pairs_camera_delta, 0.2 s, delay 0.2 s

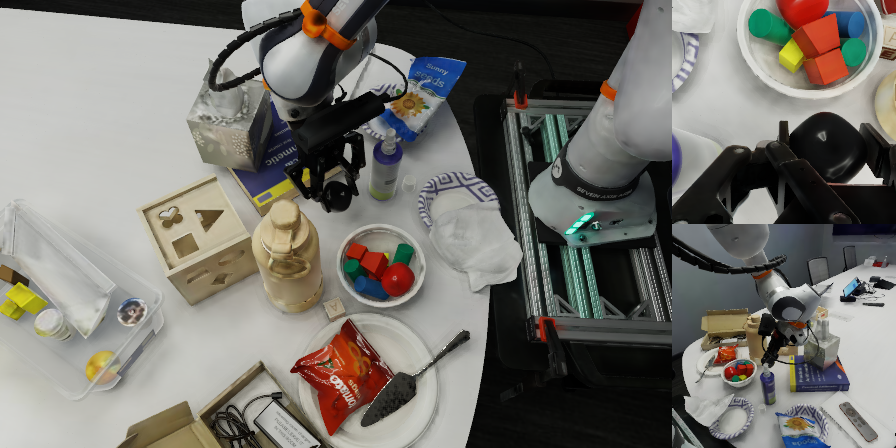R 7 -44 851, 30 78 54, -83 50 -26, 55. Camera 848, 0 -46 -89

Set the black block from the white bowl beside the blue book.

position x=-6 y=+26 z=+47 rotation rx=-1.2 ry=+7.7 rz=+4.0 grip=-41
